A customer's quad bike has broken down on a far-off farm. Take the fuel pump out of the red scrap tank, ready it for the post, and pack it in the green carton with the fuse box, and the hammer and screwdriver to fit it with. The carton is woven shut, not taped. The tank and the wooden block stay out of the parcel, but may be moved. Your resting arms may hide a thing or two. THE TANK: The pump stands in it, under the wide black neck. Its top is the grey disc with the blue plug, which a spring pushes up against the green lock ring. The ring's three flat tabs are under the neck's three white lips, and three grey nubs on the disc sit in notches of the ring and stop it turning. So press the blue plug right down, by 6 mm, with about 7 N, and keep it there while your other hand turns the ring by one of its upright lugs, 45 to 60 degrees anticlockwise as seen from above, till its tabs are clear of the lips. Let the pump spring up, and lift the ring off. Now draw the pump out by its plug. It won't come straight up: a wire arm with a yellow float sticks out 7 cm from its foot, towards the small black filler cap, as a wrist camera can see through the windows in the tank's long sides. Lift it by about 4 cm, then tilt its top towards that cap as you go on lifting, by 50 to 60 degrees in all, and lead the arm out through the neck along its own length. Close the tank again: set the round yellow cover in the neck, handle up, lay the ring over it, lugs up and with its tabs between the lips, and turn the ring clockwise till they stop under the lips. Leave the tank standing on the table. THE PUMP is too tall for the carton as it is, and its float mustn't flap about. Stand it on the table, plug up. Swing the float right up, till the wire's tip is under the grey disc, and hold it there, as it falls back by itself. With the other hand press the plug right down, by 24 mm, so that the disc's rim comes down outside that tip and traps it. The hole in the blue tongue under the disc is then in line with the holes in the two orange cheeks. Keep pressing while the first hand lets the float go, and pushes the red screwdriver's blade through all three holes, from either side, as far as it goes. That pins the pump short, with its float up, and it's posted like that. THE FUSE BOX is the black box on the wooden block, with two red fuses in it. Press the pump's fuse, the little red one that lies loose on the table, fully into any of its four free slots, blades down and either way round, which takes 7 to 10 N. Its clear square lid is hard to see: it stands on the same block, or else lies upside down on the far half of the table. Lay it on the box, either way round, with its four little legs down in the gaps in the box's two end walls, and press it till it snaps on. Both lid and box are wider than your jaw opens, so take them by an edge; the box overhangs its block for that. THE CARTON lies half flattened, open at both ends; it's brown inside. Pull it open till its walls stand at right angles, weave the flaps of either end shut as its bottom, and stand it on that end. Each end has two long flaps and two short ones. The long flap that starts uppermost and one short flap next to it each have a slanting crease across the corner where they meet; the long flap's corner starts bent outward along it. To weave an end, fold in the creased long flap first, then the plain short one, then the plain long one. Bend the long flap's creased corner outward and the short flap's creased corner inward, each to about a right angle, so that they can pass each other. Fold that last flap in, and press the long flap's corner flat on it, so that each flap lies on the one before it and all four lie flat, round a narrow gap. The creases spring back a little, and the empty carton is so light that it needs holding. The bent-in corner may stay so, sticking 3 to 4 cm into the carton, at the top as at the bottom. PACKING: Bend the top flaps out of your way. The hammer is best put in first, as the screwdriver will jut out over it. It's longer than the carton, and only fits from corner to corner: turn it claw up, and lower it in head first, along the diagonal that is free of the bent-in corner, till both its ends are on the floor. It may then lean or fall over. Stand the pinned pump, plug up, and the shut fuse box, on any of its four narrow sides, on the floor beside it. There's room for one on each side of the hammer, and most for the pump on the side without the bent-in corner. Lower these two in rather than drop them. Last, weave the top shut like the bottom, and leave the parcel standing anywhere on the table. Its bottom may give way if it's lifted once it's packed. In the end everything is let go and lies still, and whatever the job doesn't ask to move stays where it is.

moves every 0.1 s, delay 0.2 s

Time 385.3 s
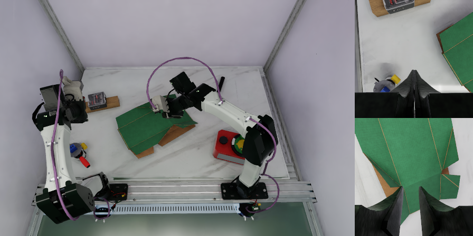C559 R488697365432573508477468592026 L404683363501570571600499499000

R527532495555515492500
R520527504548516499500
R515526506542516503500
R508518513534515506500
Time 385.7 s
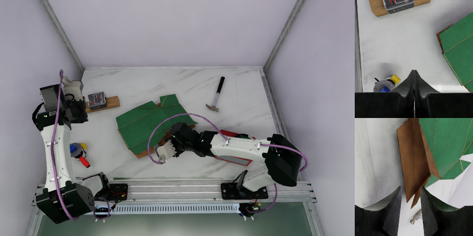C559 R499718349448574542462436567030 L404683363501570571600499499000

R502514518527514507500
R495504527519512509500
R491496531514510510500
R493490526510508509500
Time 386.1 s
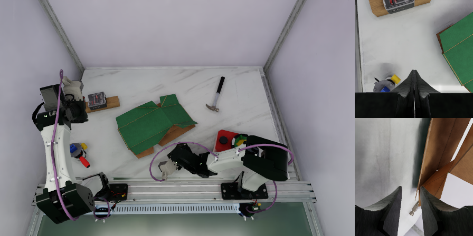C559 R502731347453563562462422549030 L404683363501570571600499499000

R497487520508507507500
R499485515507506506500
R499486512506506506500
R501487512506506505500
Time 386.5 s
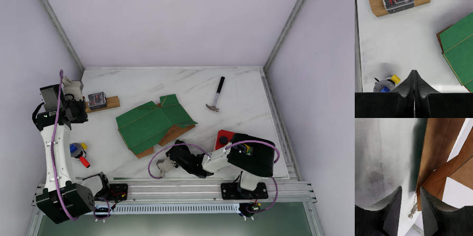C559 R500733351452557566466418546030 L404683363501570571600499499000

R502489511505506504500
R503490511505506503500
R503491511505506503500
R504491511505506503500
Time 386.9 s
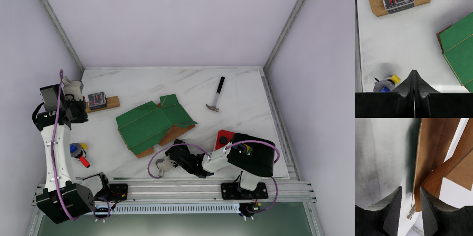C559 R499732351451556567467417545030 L404683363501570571600499499000

R504491511505506503500
R504491511504506503500
R505492510504506503500
R505492510504507503500
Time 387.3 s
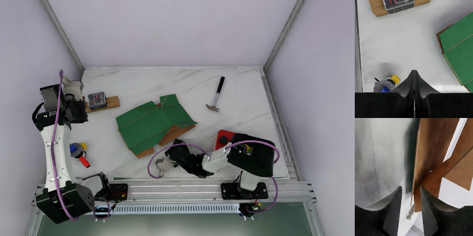C559 R498732351450555567467417544030 L404683363501570571600499499000

R504492510504506503500
R504492510504506503500
R504492510504506503500
R504492510504506503500
R505492510504506502500
R504493509504506502500
R503495507503505502500
R502496505502504501500
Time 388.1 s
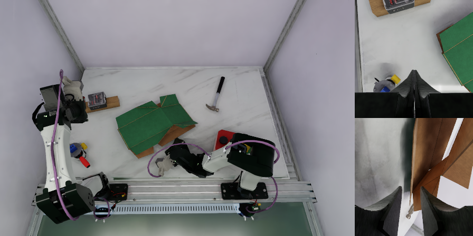C559 R499731353451554569469416544030 L404683363501570571600499499000

R501496504502503501500
R501496503501503502500
R500496503501502502500
R500496503
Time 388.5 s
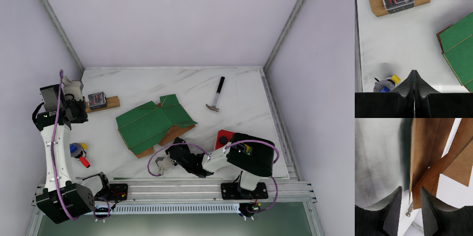C559 R499731353452553570469415543030 L404683363501570571600499499000

R499500507502502502500
R498503511502502502500
R497506514502502502500
R495507515502501502500
R493501511502500503500
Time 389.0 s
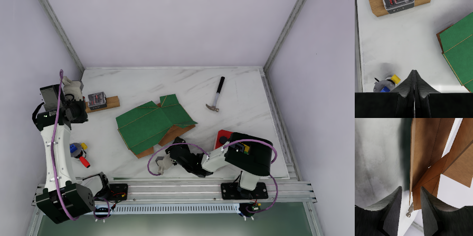C559 R499731354453552571470415543030 L404683363501570571600499499000

R490499511502500504500
R488497510503499505500
R488498511502499505500
R490500510502499504500
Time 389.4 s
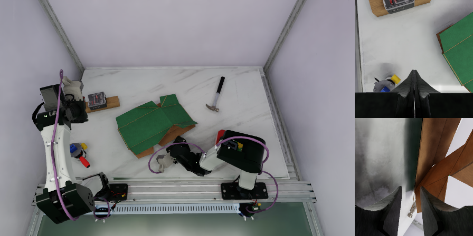C559 R500735358455552573470415543030 L404683363501570571600499499000

R490499510502499504500
R488498510502499505500
R489498509502499504500
R490497507501499504500
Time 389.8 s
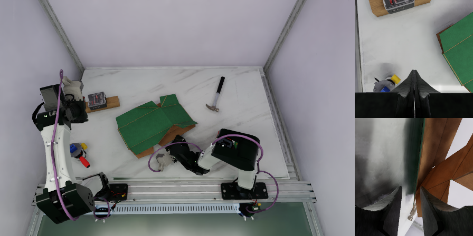C559 R500737360455551573470414542030 L404683363501570571600499499000

R492496504501499503500
R493496503500499503500
R493496502
R493496502
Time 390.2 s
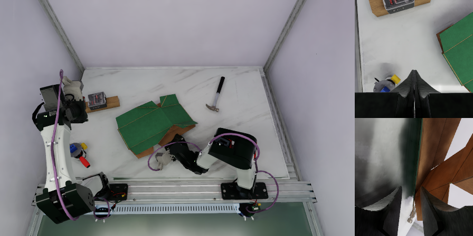C559 R499737361454550574471413541030 L404683363501570571600499499000

R494496503
R494496503
R494496503
R494496502
R494496502
R494496502
R495497502
R496497502
R496498502
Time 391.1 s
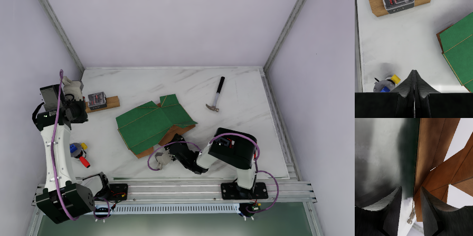C559 R498737362454550573472413541030 L404683363501570571600499499000

R497498501
R496498501
R496498501
R496498501
R496498501
R496498501
R497498501
R498499501
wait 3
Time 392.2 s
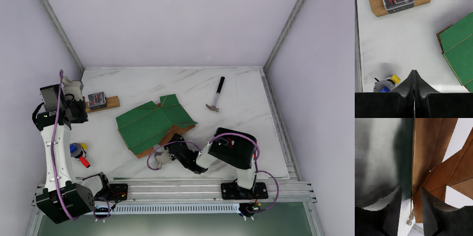C559 R497737362453549573473413541030 L404683363501570571600499499000

R500500500500500500470
R500500500500500500470
R500500500500500500481
R502503499
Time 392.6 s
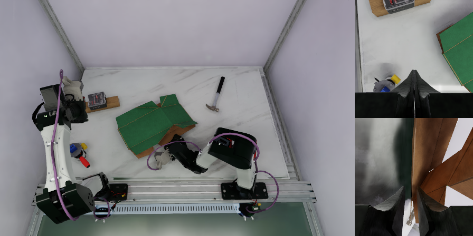C559 R497736362452548573474412540011 L404683363501570571600499499000

R503504498
R503504499
R503504498
R502504498
R502504498
R503504498
R503504499
R502504498
R502504498
R503504498
R502503498
R502504498
R503504499
R503504498
R502504498
R503504498
R503504499
R503504498
R502504498
R503504498
R503504498
R503504498
R503504498
R503504498
R503504498
R502504498
R503504498
R497502500499496498498
R491501502499492498498
R485500504499488498498
R479499504499485499498
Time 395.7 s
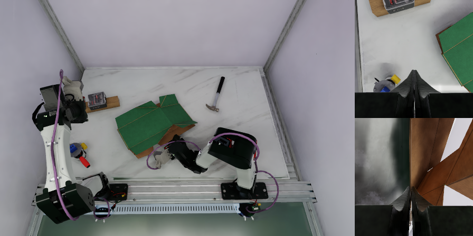C559 R496736363452548573474412540003 L404683363501570571600499499000

R475500504500483499498 L505510490498505501500
R473501503500482499498 L509519480495510502500
R471502502500481499498 L514529471493515502500
R471501502500481499498 L516531466493518502500
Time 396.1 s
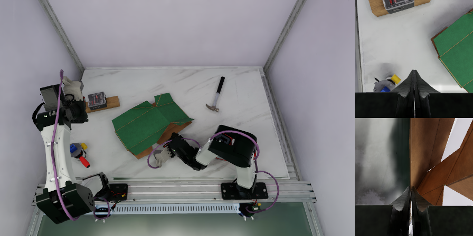C559 R493735365446548569470412538003 L405684363502571571600500498000

R470501502499480500498 L517533463494519501500
R470502501499480500498 L518533463494519500500
R470502501499480499498 L519533463496520499500
R470503500499481499498 L520533464497520498500
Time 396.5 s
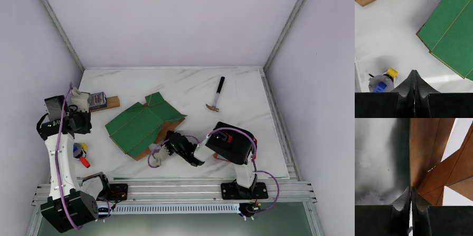C559 R487735368437548561465412534003 L408693354510574566599502484000

R469504500499480499498 L520534463499520497500
R471506500499481499498 L521532464500519496500
R478506498498485499498 L518523473500515496500
R486506495498489499498 L519520477501514496500
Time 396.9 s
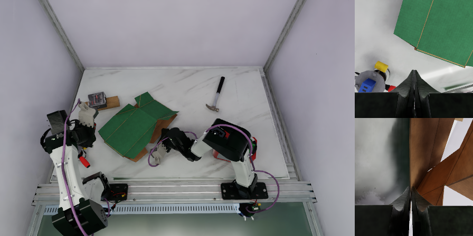C559 R479735371428548551461412528003 L412703344519575563595502469000

R492506492498492498498 L518518480502513495500
R494506492498494498498 L518520479501512495500
R496506493498495498498 L516515482500510495500
R496506493498496499498 L516512485501510495500
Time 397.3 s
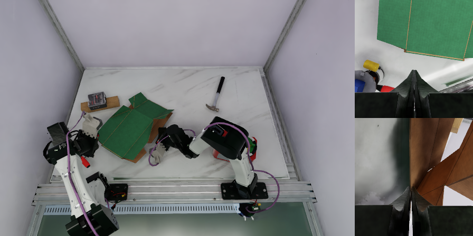C559 R476736371425547546460412525003 L414708338525573563591504459000

R496506494498496498498 L515510486501508495500
R497506494498496498498 L515511486501506494500
R497506494498496498498 L516510487500506494500
R496506494498496499498 L515509488500506494500
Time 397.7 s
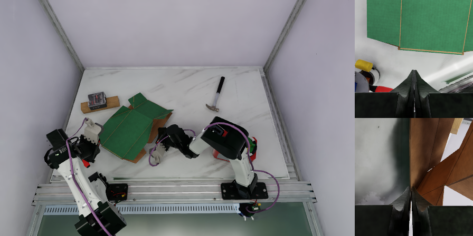C559 R475736371424547545460412525003 L415711335529572563589504454000

R497506494498496498498 L515509488500506494500
R497506494498496498498 L515509487501506494500
R497506494498496499498 L515507489500505494500
R497506494498496498498 L515505491500504494500
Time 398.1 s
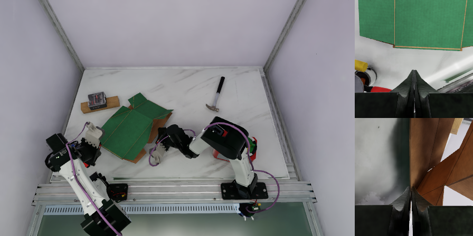C559 R475736371424547545460412525003 L416713333531571563587505451000

R497506494498496499498 L514503494499504494500
R497506494498496499498 L513503495499503494500
R497506494498496498498 L513503495499502493500
R497506494498496498498 L513503495499502493500
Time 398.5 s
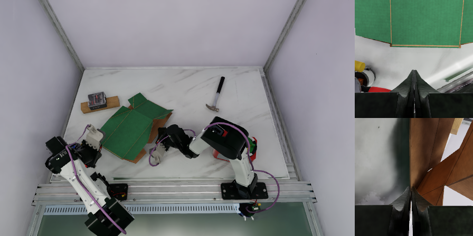C559 R475736371424547545460412525003 L417714332532571563586506449000

R497506494498497498498 L513503495498502493500
R497506494498497499498 L512503494498501493500
R497506494498497498498 L512503494498501493500
R497506494498497498498 L512503494498501493500
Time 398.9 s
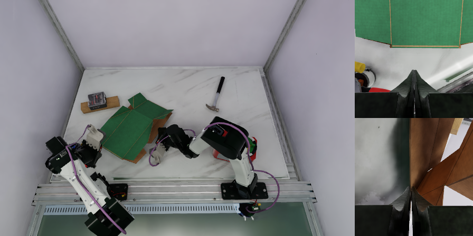C559 R475736371424547545460412525003 L417714332533570563586506449000

R497506494498497498498 L512503495498501493500
R497506495498497499498 L512503495498501493500
R498506495498497499498 L512503495498501493500
R498506495498497498498 L512503495498501493500
R497506494498497498498 L512503495498501493500
R497506494498497498498 L512503495498501493500
R497506494498497499498 L511503495498501494500
R498506495498497499498 L508502496499500495500
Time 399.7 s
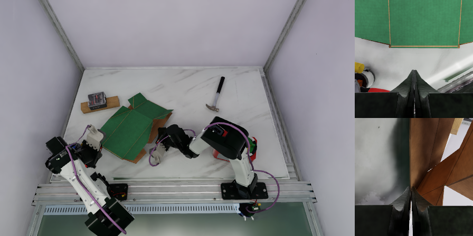C559 R475736371424547545460412525003 L418714331534570563585505448000

R498506495498497498498 L504501498499500497500
R497506494498497498498 L502500499
R497506494498497499498
R497506494498497499498
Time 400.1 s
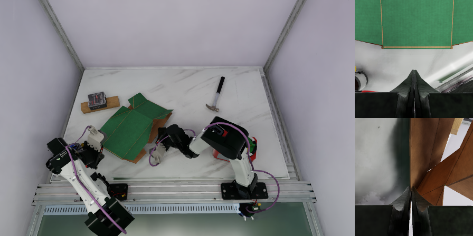C559 R475736371424547545460412525003 L420715330537569562585501448000

R498506495498497498498
R497506495498497499498
R497506494498497499498
R497506494498497498498
R497506494498497498498
R497506495498497498498
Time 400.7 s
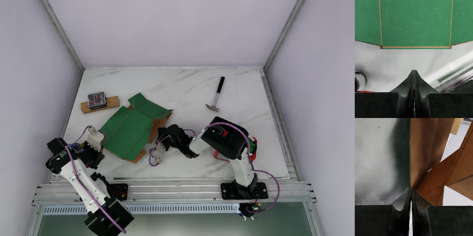C559 R475736371424547545460412525003 L420715330537569561585500448000

R498506495498497499498
R498506495498497498498
R497506495498497498498
R497506494498497498498
R497506494498497499498
R497506494498497498498
R497506495498497498498
R497506495498497499498
R498506495498497499498
R497506495498497499498
R497506494498497498498
R497506494498497498498
R497506494498497499498
R497506495498497499498
R497506495498497498498
R497506494498497498498
R497506494498497498498
R497506495498497499498
R498506495498497498498
R498507495498497498498 L505506504
R497507494498497498498 L510512507
R497508494498497498498 L509522508
R497508494498497499498 L504528506
R498508495498497499498 L494525505499494502500
